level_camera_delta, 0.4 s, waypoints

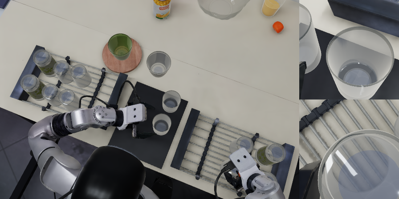R 243 899 71, -24 88 41, 85 -1 52, 54. L 7 910 214, 87 49 3, 4 0 -100, 77. Camera 1020, 0 95 30, 100 0 0

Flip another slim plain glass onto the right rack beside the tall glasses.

R509536495500500500460 L531538500501500500499
